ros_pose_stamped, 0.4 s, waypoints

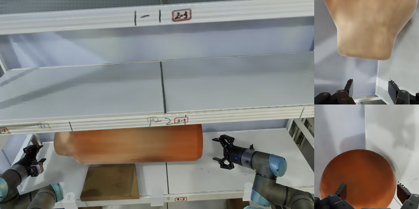R 557 -218 126, 69 61 -39, -51 2 -86, 88. L 579 595 140, 92 -11 -38, -39 -8 -92, 63. Camera -250 29 1032, 79 0 -61, -3 -100 -5
right_pose: {position: {x: 0.5574, y: -0.2182, z: 0.1260}, orientation: {x: -0.686, y: 0.473, z: -0.130, w: 0.537}}
right_gripper: {position: 0.0876}
left_pose: {position: {x: 0.5786, y: 0.5949, z: 0.1398}, orientation: {x: -0.590, y: 0.585, z: -0.440, w: 0.341}}
left_gripper: {position: 0.0629}

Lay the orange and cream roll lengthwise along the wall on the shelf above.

right_pose: {position: {x: 0.5860, y: -0.2101, z: 0.1191}, orientation: {x: -0.686, y: 0.473, z: -0.130, w: 0.537}}
left_pose: {position: {x: 0.6070, y: 0.5875, z: 0.1332}, orientation: {x: -0.582, y: 0.592, z: -0.444, w: 0.336}}
left_gripper: {position: 0.0635}
